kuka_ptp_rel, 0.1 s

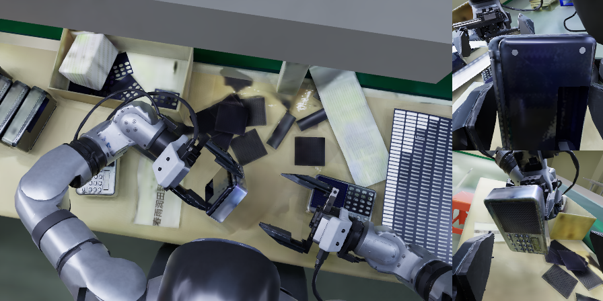R joints -38 -82 85 -17 33 -58 5, 172 -54 132, 25 97 0, 94 -24 25, 79. L joints -61 62 -80 11 -57 -52 -71, 178 32 111, -47 -87 -17, -77 50 -39, 70. Camera 94 12 935, 18 3 -98, 16 -99 0

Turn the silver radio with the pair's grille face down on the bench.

R: GRIP(79.8)
L: PTP_REL {A1 -1.63, A2 0.37, A3 -0.21, A4 -0.62, A5 3.12, A6 0.83, A7 -0.08}
L: GRIP(57.7)
